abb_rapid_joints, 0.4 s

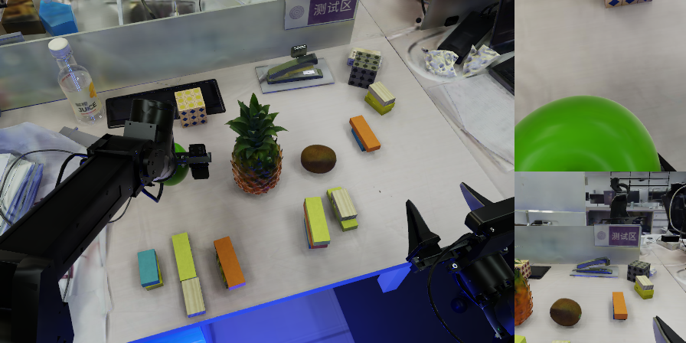R joints 1 2 1 8 -2 1, 247 -286 189, 99 7 7, 7 -100 -2, 88. L joints -26 121 97 -29 -9 -11, 502 87 74, 56 -11 -82, -19 -98 0, 76. Camera 3 52 720, 56 -15 -82, -27 -96 0
T_ROB_R: MoveAbsJ [1.2,2.1,1.2,7.5,-2.5,0.7], vmax, fine, tool0;
T_ROB_R: g_MoveTo 87.8;
T_ROB_L: MoveAbsJ [-25.9,121.2,97.4,-29.2,-9.4,-11.5], vmax, fine, tool0;
T_ROB_L: g_MoveTo 75.9;

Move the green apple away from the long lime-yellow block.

T_ROB_L: MoveAbsJ [-23.2,130.4,107.9,-31.4,-8.4,-10.2], vmax, fine, tool0;
T_ROB_L: g_MoveTo 35.7;
